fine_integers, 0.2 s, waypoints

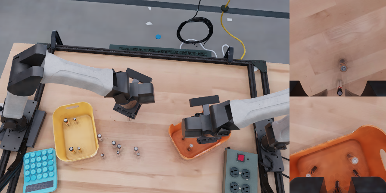R -16 -209 57, 32 4 -95, 22 -98 3, 7. L 63 66 49, 30 -10 -95, -37 -93 -2, 34. Camera -307 -7 967, 44 1 -90, 7 -100 2
-1605,-20890,5689,-30715,-3454,-5108,735,6282,6615,4866,30074,-5808,4880,3445

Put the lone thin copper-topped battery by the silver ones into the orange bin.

-1440,-21200,4230,-30521,-3297,-5361,0,6081,6079,3585,29847,-5874,5067,3420
